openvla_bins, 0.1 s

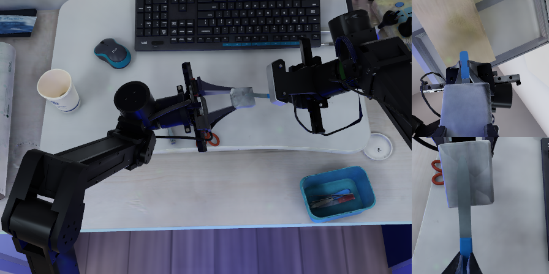R 137 -79 833, -65 17 74, -11 -99 13, 7. L 53 -71 819, 98 -19 -6, -19 -98 9, 29. Camera 864, -8 -41 -91

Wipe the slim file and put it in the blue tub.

128 128 128 128 128 128 0 133 128 128 128 127 128 0
